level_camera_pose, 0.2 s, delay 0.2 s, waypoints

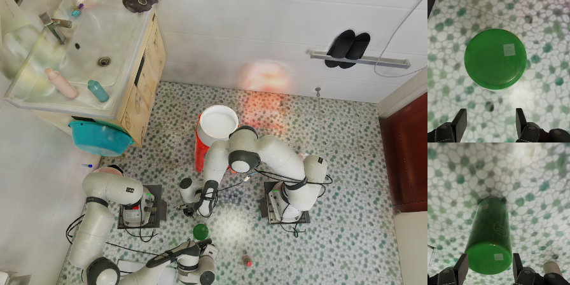R -108 1440 89, 12 92 -38, 95 0 30, 55. L -68 1477 -93, -10 94 32, 96 0 29, 59. Camera 1727, 0 93 37, 100 0 0
R473860272512592462595500530055 L483869227490594532596500529059

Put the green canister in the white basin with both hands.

R472865268512592462596500530056 L483869227490594531596501529060
